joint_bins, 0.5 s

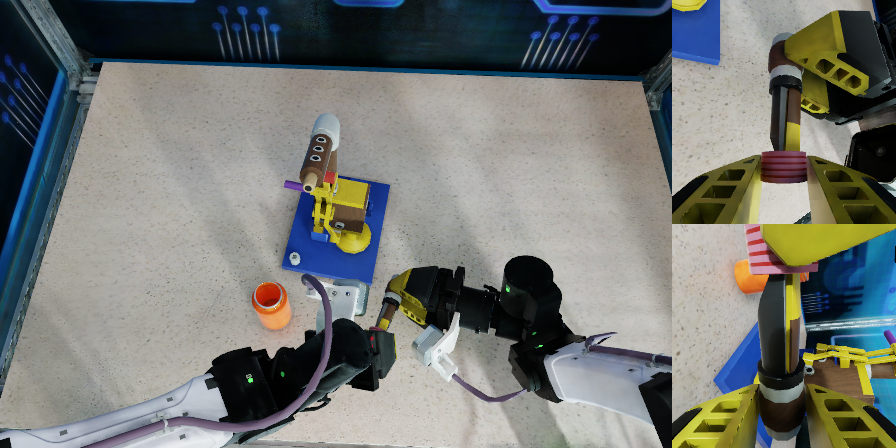R joints 24 93 22 49 -47 -97, 270 -54 102, 28 93 -25, 24 18 95, 28. L joints -62 78 42 -6 -8 -57, 194 -18 116, 46 -58 -68, -19 -81 56, 26. Camera 34 34 826, 43 1 -90, 4 -100 1

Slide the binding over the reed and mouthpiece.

128 128 128 128 128 128 0 132 134 129 134 131 132 0
